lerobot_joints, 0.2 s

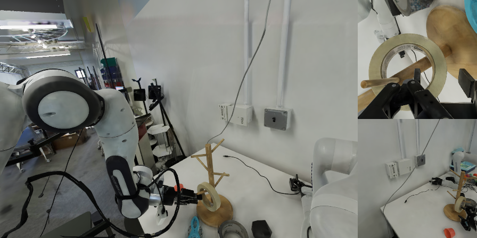R joints -8 41 19 -134 -140 110 101, 588 -13 79, 81 -45 -37, -8 54 -84, 55. Camera 317 -420 641, 48 81 -32, 82 -55 -15
{"j1.pos": -8.5, "j2.pos": 41.1, "j3.pos": 18.7, "j4.pos": -133.6, "j5.pos": -140.4, "j6.pos": 110.4, "j7.pos": 101.2, "grip.pos": 63}

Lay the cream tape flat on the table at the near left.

{"j1.pos": -9.3, "j2.pos": 42.1, "j3.pos": 17.8, "j4.pos": -131.5, "j5.pos": -141.7, "j6.pos": 113.4, "j7.pos": 100.3, "grip.pos": 64}
